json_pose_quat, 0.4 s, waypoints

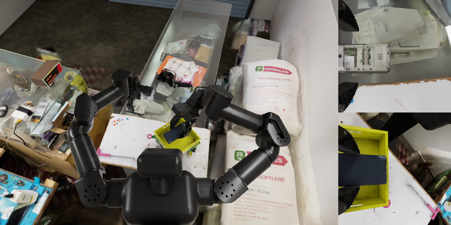R 310 -76 191, -28 41 -87, 83 56 0, 58. L 586 166 41, 1 -3 -100, -95 32 -2, 87. Camera -159 -7 1091, 55 -3 -84, -2 -100 3
{"right": {"position": [0.310, -0.076, 0.191], "rotation": [0.229, -0.453, -0.853, -0.120], "gripper": 0.058}, "left": {"position": [0.586, 0.166, 0.041], "rotation": [0.006, 0.584, -0.812, 0.015], "gripper": 0.087}}

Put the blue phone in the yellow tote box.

{"right": {"position": [0.308, -0.078, 0.184], "rotation": [0.229, -0.450, -0.855, -0.119], "gripper": 0.017}, "left": {"position": [0.586, 0.167, 0.039], "rotation": [0.006, 0.584, -0.812, 0.014], "gripper": 0.088}}
